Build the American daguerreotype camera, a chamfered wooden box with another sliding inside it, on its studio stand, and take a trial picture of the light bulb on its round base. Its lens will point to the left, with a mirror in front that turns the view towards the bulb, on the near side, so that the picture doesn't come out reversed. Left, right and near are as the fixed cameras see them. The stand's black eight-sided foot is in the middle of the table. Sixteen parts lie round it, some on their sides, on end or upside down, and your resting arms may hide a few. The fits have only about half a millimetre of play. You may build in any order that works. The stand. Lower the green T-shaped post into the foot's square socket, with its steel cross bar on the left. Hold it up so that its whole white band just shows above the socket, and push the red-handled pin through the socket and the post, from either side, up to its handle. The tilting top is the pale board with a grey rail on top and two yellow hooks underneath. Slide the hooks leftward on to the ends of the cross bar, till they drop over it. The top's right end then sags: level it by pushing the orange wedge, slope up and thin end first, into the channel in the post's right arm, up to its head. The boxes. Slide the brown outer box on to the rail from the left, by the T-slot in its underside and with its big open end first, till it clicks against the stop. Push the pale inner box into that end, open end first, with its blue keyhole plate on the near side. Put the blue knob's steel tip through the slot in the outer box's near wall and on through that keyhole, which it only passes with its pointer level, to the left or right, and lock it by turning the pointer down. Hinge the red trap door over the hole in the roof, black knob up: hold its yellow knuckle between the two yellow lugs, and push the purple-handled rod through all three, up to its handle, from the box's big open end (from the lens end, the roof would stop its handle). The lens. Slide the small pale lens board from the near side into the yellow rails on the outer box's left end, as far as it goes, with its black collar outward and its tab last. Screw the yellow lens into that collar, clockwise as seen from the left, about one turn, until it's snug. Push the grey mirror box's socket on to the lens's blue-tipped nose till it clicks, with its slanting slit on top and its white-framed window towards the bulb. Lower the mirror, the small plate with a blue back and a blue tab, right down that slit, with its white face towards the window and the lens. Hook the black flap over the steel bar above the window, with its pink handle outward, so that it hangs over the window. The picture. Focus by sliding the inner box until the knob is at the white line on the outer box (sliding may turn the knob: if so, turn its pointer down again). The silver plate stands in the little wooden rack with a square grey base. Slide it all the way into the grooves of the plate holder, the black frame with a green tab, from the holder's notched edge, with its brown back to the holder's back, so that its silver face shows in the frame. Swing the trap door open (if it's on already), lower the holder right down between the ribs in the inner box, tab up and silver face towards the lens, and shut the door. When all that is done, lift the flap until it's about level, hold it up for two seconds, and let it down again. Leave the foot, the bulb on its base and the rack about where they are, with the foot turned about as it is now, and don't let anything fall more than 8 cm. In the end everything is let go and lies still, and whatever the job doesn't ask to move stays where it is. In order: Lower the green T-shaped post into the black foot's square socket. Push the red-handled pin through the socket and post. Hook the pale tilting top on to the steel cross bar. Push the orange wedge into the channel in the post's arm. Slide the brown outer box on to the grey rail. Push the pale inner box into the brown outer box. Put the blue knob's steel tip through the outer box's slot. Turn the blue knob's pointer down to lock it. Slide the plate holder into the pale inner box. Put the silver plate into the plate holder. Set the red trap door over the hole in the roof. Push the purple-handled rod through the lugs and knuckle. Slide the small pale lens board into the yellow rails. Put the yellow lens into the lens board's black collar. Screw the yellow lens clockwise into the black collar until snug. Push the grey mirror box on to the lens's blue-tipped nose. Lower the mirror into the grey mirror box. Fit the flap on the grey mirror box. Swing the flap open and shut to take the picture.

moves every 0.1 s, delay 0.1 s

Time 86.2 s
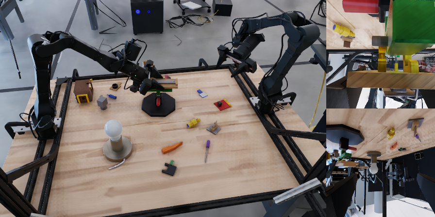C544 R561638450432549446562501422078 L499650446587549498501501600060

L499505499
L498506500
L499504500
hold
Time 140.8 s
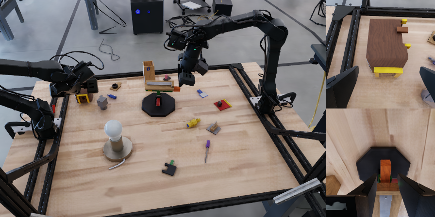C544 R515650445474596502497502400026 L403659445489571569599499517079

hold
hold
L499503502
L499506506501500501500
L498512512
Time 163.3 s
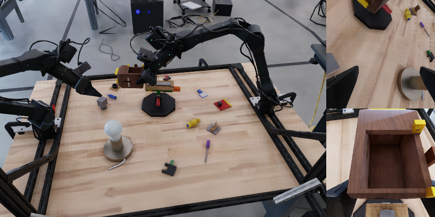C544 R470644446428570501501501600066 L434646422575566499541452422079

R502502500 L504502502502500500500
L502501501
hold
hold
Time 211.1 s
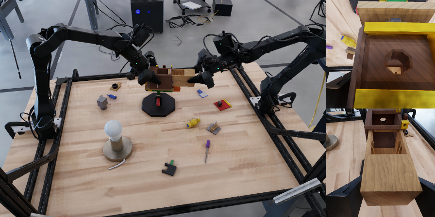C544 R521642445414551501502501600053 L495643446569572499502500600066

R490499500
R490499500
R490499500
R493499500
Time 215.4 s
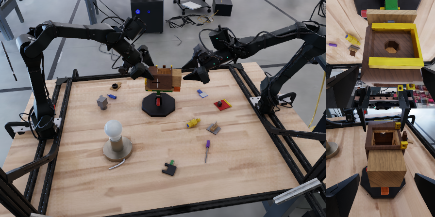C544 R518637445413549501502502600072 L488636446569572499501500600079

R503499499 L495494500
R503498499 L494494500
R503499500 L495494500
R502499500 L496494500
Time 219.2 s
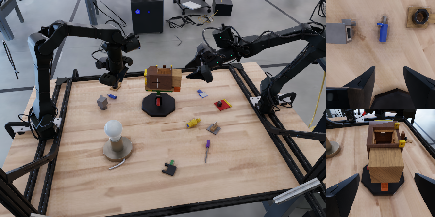C544 R521635445413549501502502600072 L445660456491599508540497591035

L489514503502502507500
L490515502502502507500
L492511503501502506500
L493509502501502505500
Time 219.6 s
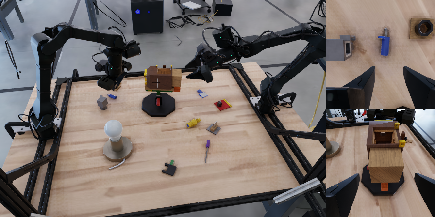C544 R521635445413549501502502600072 L441665457483598510543498590035

L495506501501502504500
L496505501
L496505501500500502500
L496505501500501502500
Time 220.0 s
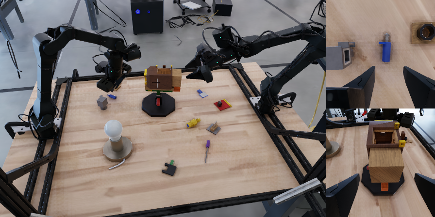C544 R521635445413549501502502600072 L439667457480597511545499589035

L497505501501501502500
L497506500500501503500
L498504500
hold
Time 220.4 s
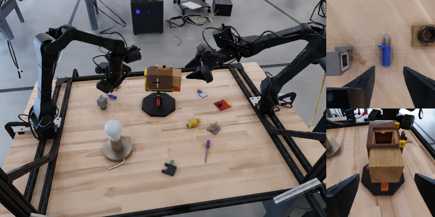C544 R521635445413549501502502600072 L439669458478597512546499589035

hold
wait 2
L498504501
L498508501
L496514501
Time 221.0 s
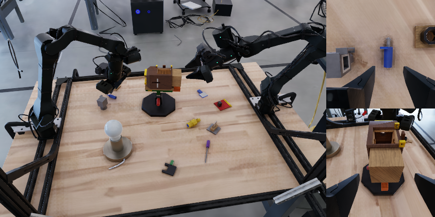C544 R521635445413549501502502600072 L438670458477597512546500589035

L497516502
L496515501
L497512501
L498510502
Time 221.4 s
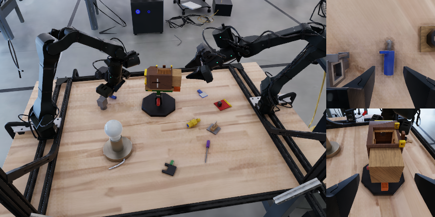C544 R521635445413549501502502600072 L436676458477597512546500589035

L498509501
L499507501
L499505500
L499504501
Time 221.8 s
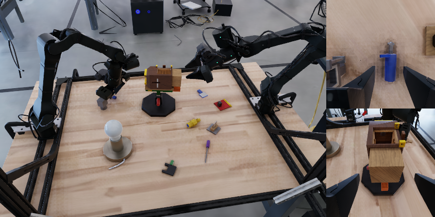C544 R521635445413549501502502600072 L436679458477597512546500589035

L499505501
L499506501
L499505501
L500503501500501500464
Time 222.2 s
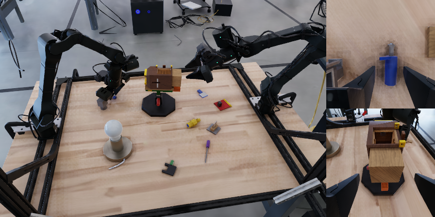C544 R521635445413549501502502600072 L435681459477597512546500589035

L499502500500501500464
L500501499500500500477
L500501500500500500486
L500501500500500500486
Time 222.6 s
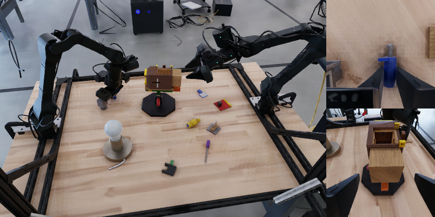C544 R521635445413549501502502600072 L435681459477597512547500588014

L500500500500500500486
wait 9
L499497500
L500491500
L501482498501501499490
L501475495501502498490
L504472487503507495490
L505473479505511493490
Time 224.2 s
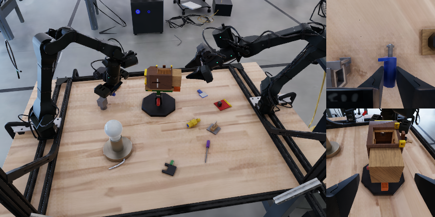C544 R521635445413549501502502600072 L435674457479597514549498587014

L510476473506515491490
L514477473505515490490
L517479475505516490490
L519480476506516490490
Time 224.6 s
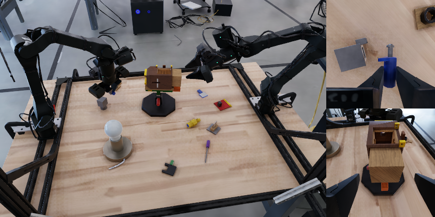C544 R521635445413549501502502600072 L440663446497597524565484574014

L522480477506516490490
L524481478506515490490
L526482479506515490490
L527483480506516490490
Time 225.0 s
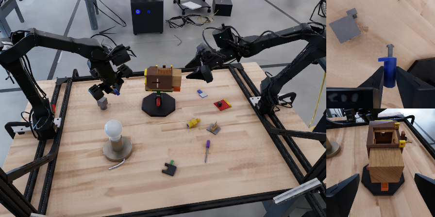C544 R521635445413549501502502600072 L449656437516594530576469557014

L529482481506516490490
L530483482506515490490
L519490489504509493490
L520490491504509493490
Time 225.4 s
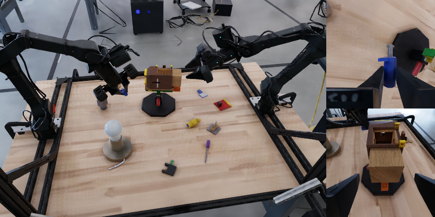C544 R521635445413549501502502600072 L460650430534589532581456538014

L527488489505511492490
L522490490504509494490
L523491491504509494490
L529490491505511492490
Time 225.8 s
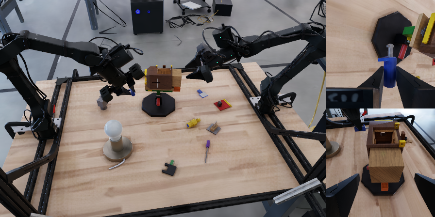C544 R521635445413549501502502600072 L467648427543584532581448527014

L525491491504510493490
L526492493504509493490
L530492493504510493490
L529492493504510493490
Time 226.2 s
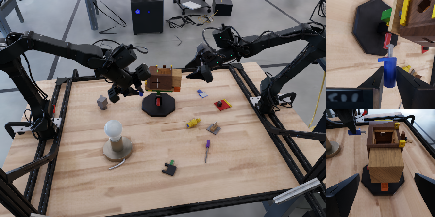C544 R521635445413549501502502600072 L480645424557577529578438511014

L525493497503508494490
L522495499503506495490
L520496500503505496490
L516497500502504496490
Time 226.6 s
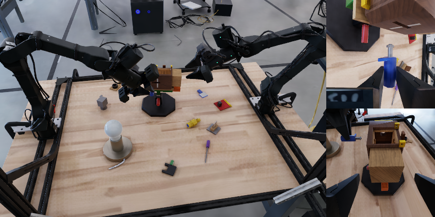C544 R521635445413549501502502600072 L488644423564572526574433502014

L510496505501503497490
L506498507
L503498508
L503499506
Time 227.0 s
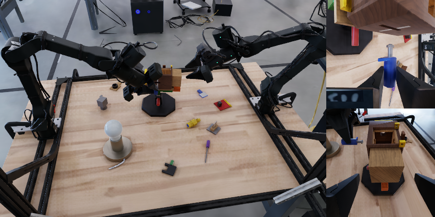C544 R521635445413549501502502600072 L491643425566570525573431500014

L503497505
L502498503
L501498503
L501499504
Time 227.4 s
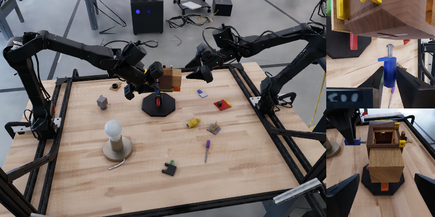C544 R521635445413549501502502600072 L492643427566570525573431500014

L501498505
L501498503
L501498501
hold
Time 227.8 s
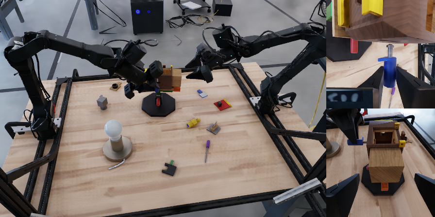C544 R521635445413549501502502600072 L492643428566571525573431500014

L501498500
hold
hold
L501499500501501499490
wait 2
